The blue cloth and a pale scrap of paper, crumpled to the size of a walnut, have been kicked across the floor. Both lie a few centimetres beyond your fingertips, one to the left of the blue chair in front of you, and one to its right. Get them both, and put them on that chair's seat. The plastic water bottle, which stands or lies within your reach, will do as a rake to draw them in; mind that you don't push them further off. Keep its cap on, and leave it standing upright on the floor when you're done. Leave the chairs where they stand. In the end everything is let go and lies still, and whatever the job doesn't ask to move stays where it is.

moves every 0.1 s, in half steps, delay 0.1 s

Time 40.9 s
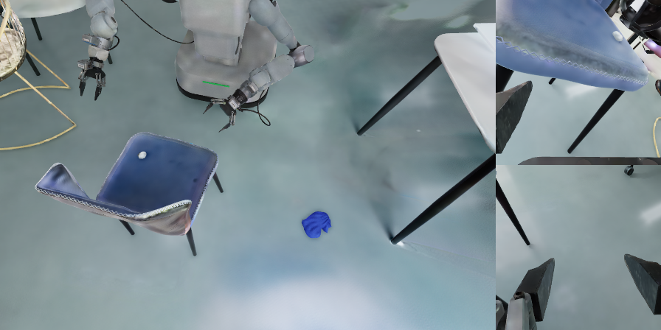C559 R342774481478567429405503532066e335720623 L468785464427523435436442551101e581787579

L386522544508516486500e484490407
L399530550509516482500e484484409
L413536551507514481500e485478411
L430544553504514477500e488472417
L446550554504512475500e488468421
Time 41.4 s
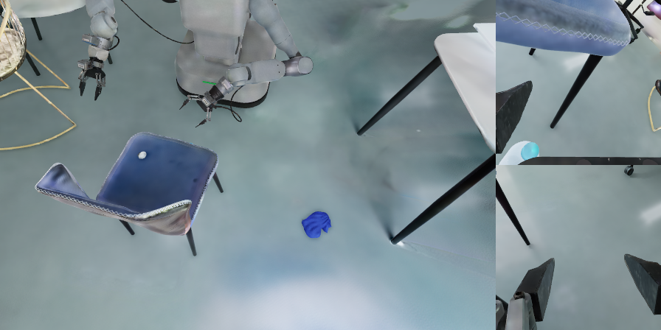C559 R342774481478567429405503532066e335720623 L443793476425538447435447554101e577784557

L465554547503510473500e489464425
L481556544501508471500e490460431
L496556537499506470500e489460437
L508556533499506470500e490458443
L519554525499506470500e491458447
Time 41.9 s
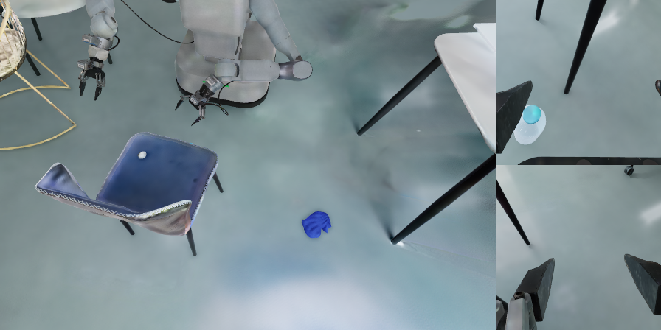C559 R342774481478567429405503532066e335720623 L438808486434558452427463557101e574775540

L527550518497504470500e492458453
L534546510495502472500e493460459
L538542508496500474500e494462465
L541536503496500476500e495466470
L539528501496500478500e496470474
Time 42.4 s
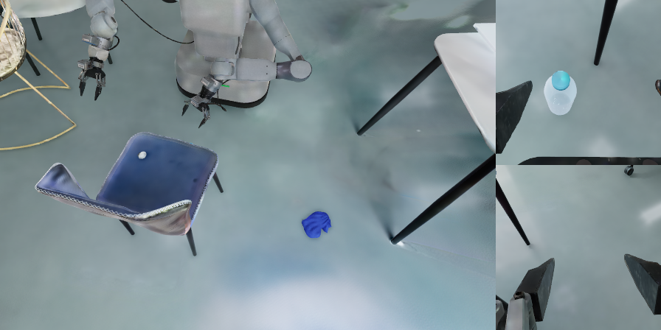C559 R342774481478567429405503532066e335720623 L446820490449571452421483559101e573765529

L536522498497500482500e496474478
L526516500496500487500e497478484
L522512498496500489500e498484488
L512508500499500494500e499492492
Le499496496
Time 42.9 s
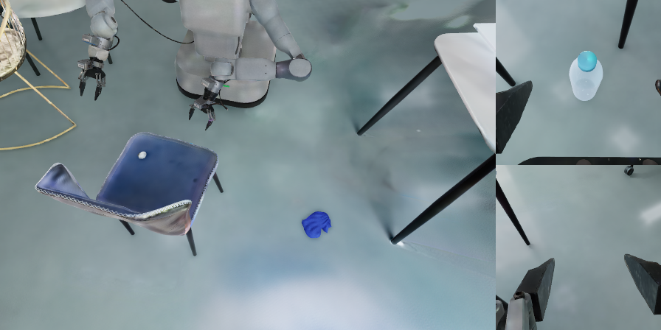C559 R342774481478567429405503532066e335720623 L453825490459576449419496559101e572760525

hold
hold
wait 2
L495514493505500495494
L487530484511500492494
L475552464518500487481
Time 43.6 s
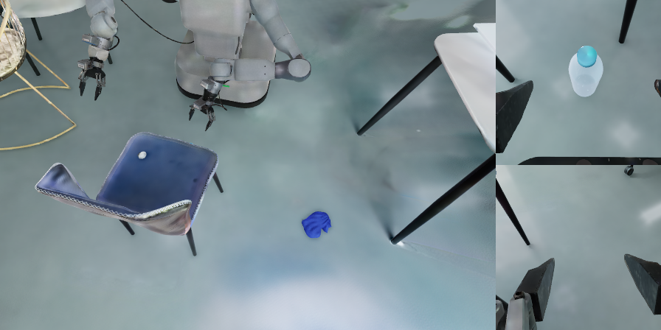C559 R342774481478567429405503532066e335720623 L453827490460578452420496559099e570759523

L471570452523500482484
L474568446519498482478e425486452
L479564451518496485486e431476455
L487556460510498490483
L490548467503498493489
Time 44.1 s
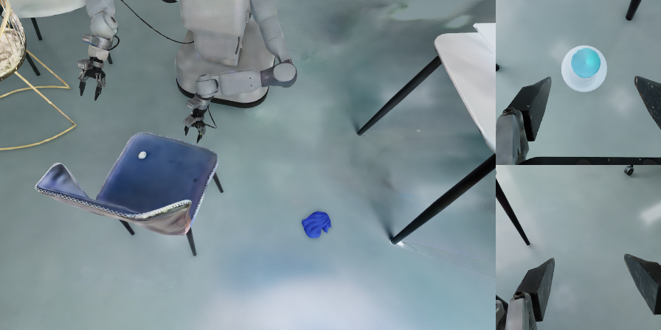C559 R342774481478567429405503532066e335720623 L445843481471590468419495559070e554758514

L497544480501498496487e473490486
L492540489502500500492e477484484
L500522488500500498460
L503508493498500498460
L498498498498500500460
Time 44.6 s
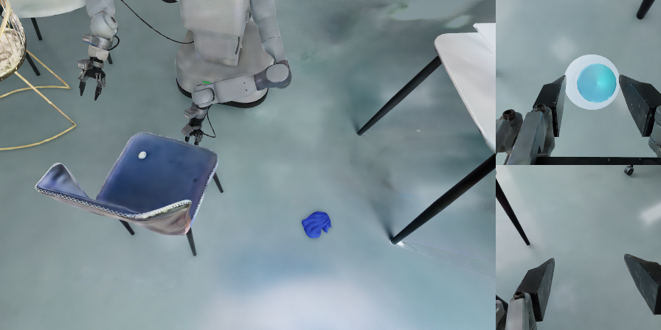C559 R342774481478567429405503532066e335720623 L444851477473591468419496558038e549757511

L498500500500500500471
L498500502500500500471
L498500502500502500471
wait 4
L500484500
L500468500
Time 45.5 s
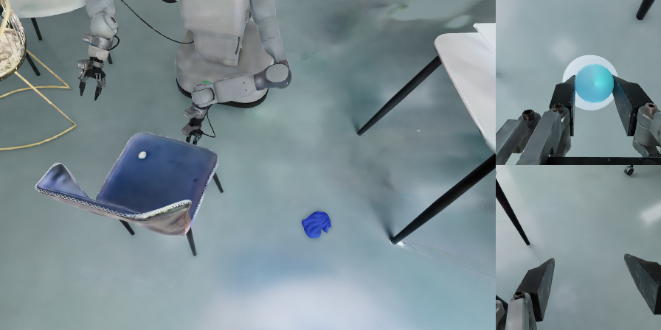C559 R342774481478567429405503532066e335720623 L444851478473591469419496558030e549756511

L517438491498492500490
L532416486494484501490e529450489
L573428475490472502490e555454503
L605450474488464500490
L630478476490460500490
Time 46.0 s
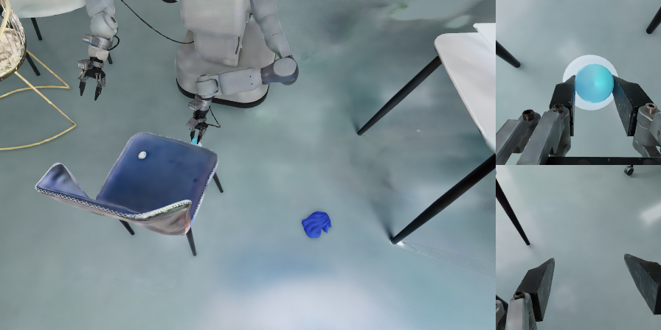C559 R342774481478567429405503532066e335720623 L455837474479589461411498545030e557749511

L622486479490464502490
L626492476490464500490
L627496474490464500490
L627498472490464500490
L631500469490464500490
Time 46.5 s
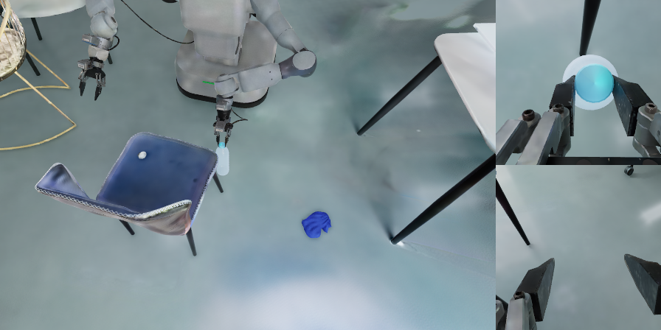C559 R342774481478567429405503532066e335720623 L488835467494585448401501513030e576746521

L629500470490466500490
L631502469489464498490
L629502470489464498490
L632502467487464498490
L636500464488462500490
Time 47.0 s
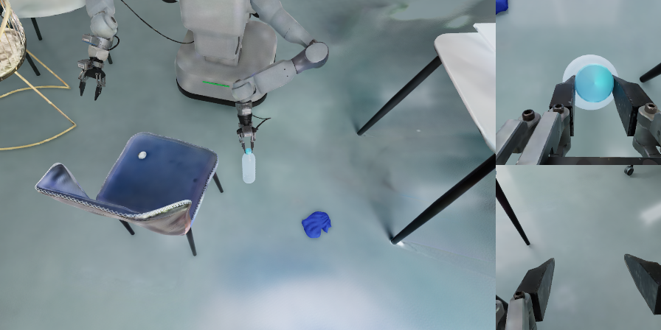C559 R342774481478567429405503532066e335720623 L521835460513580441402501481030e589743532

L634502465490462500490e529480529
L636500464487462498490e524480524
L636500464487464498490
L625500470489468498490
L615500472491470497490
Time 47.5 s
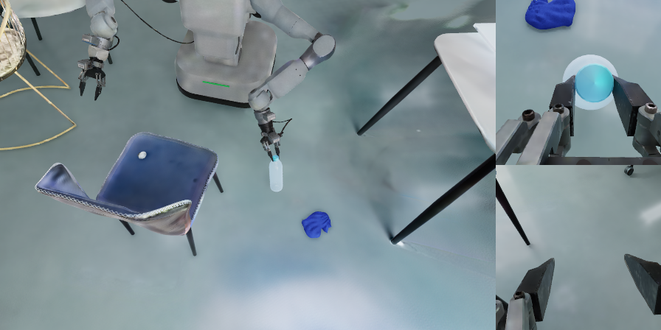C559 R342774481478567429405503532066e335720623 L553836452532574441413498451030e595739539

L580500480494478499490
L556498484494484499490
L527498491496492501490
L511498496
L506498497
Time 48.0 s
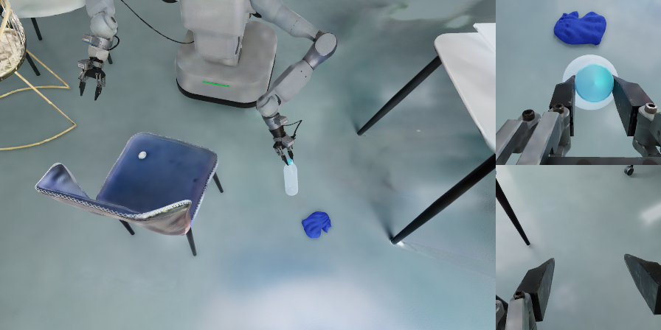C559 R342774481478567429405503532066e335720623 L568836448540571443421496439030e597739541

L504498497
L504498499
L504498499
L504498499
L504498497
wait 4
L512500486500502498490
L524500472500504498490
L547500441495506497490
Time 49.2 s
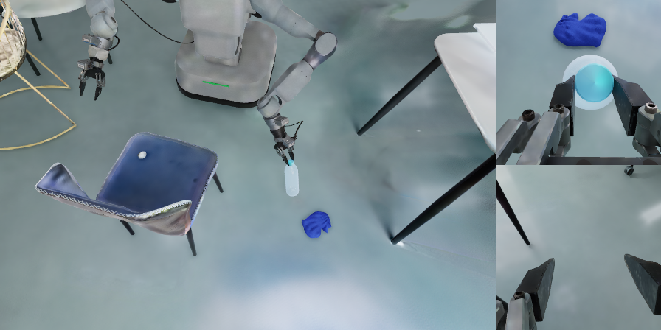C559 R342774481478567429405503532066e335720623 L569836446540571442420496440030e597739541

L565500420493508497490
L585500404493510495490
L592500397493510495490
L595500394493510495490
L595500394493510495490
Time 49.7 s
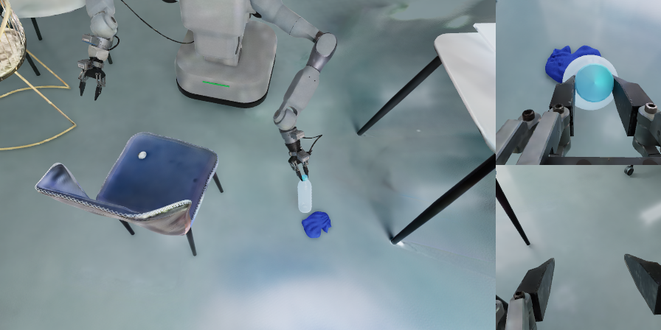C559 R342774481478567429405503532066e335720623 L586837425535567435414495449030e595739539

L597500394493508495490
L599500394493508493490
L595508402493508493490
L591514413493506495490
L565542452
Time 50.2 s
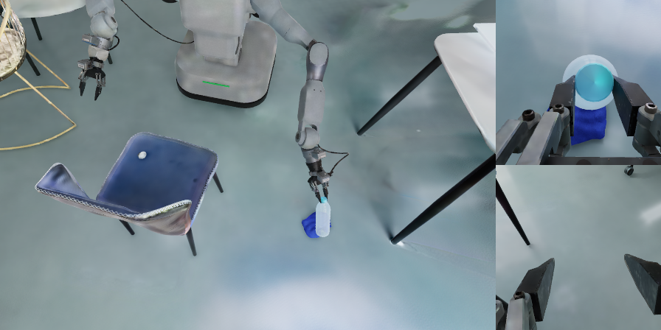C559 R342774481478567429405503532066e335720623 L605839398528562427408495460030e586745530

L542566485
L517570507
L508554511
L498526527
L487512545
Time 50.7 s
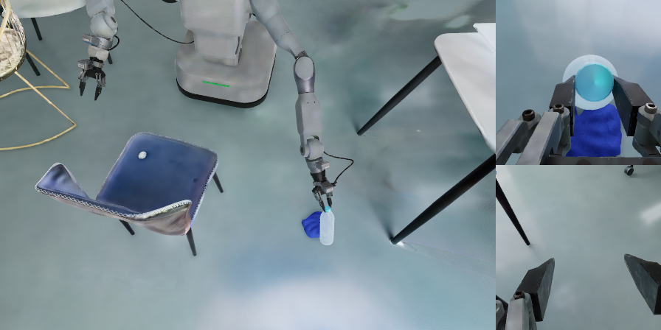C559 R342774481478567429405503532066e335720623 L611852395530561426408496460030e575754524

L470506552
L458508552
L451508555
L456508562
L454508575
